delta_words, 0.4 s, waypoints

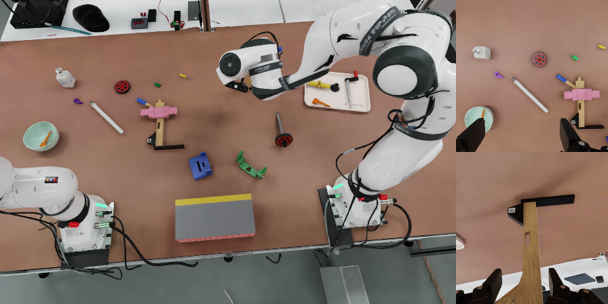R 80 843 789, 22 71 66, -94 -2 34, 62. L -568 561 746, -1 100 6, 100 1 3, 89. Camera 1050, -1 91 42, 100 1 0

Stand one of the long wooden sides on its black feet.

R right 2 down 17 away 17 ccw 4 tipright 2 open 1
